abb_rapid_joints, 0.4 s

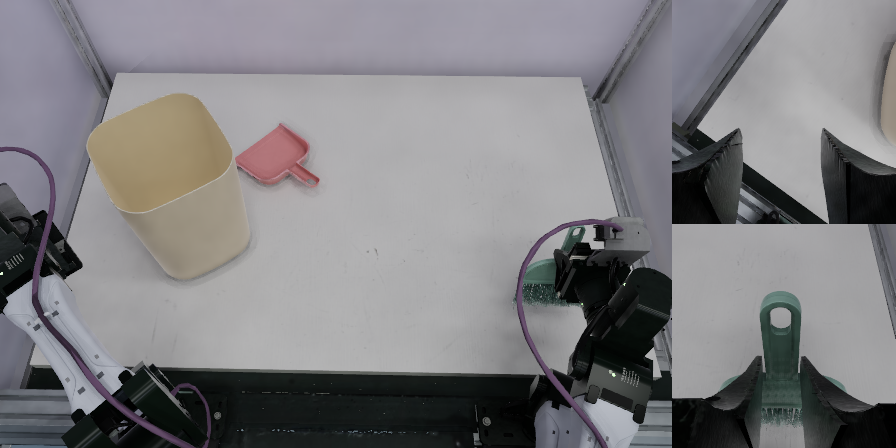R joints -23 17 23 -23 -23 -6, 223 -336 191, 97 0 -26, 0 -100 -1, 24. L joints 46 55 48 -40 6 5, 191 482 176, 55 42 -72, 61 -79 1, 55. Camera -173 12 956, 50 2 -87, 2 -100 -1
T_ROB_R: MoveAbsJ [-23.5,17.2,23.3,-23.1,-22.7,-5.8], vmax, fine, tool0;
T_ROB_R: g_MoveTo 23.9;
T_ROB_L: MoveAbsJ [45.9,55.4,48.4,-40.0,6.1,5.3], vmax, fine, tool0;
T_ROB_L: g_MoveTo 55.3;

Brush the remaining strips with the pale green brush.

T_ROB_R: MoveAbsJ [-23.9,16.8,22.3,-22.7,-23.2,-6.5], vmax, fine, tool0;
T_ROB_R: g_MoveTo 0.0;
T_ROB_L: g_MoveTo 55.2;
